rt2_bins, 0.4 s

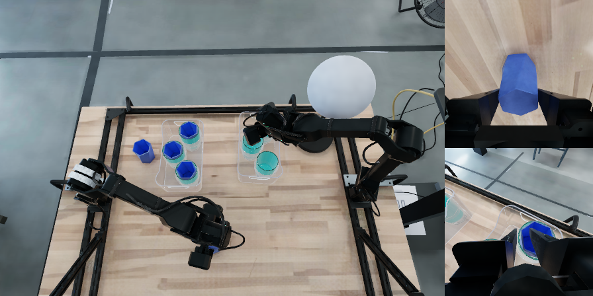R 236 -120 139, 64 31 -71, 47 -88 4, 21. L -157 53 74, -7 -30 -95, 97 -24 0, 55. Camera -285 20 1018, 43 0 -90, -1 -100 -1

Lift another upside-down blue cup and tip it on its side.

0 126 127 136 128 128 128 186 128 128 135 127 129 128 213
